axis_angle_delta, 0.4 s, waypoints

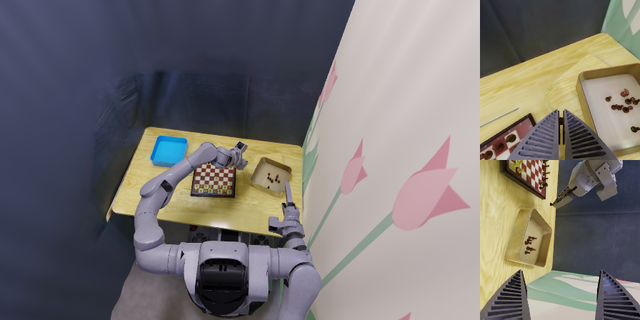R 369 -254 213, 94 2 -34, 34 2 94, 119. L 616 -68 102, 48 -32 -82, -57 -82 0, 6. Camera -187 -29 1333, 55 -1 -83, 2 -100 3

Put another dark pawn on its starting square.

left position: 0.9 11.4 -0.9; rotation: -0.01 0.01 1.00 11.0; gripper: 0.2
